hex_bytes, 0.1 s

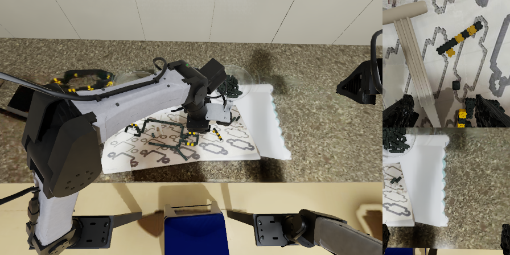R 347 260 203, 1 88 48, 100 -2 3, 94. L 57 526 245, 27 96 0, -9 2 -100, 55. Camera 575, 3 91 41, 100 -3 0

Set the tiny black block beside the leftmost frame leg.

8008008008008008000008068098217FB7F87EEBFC
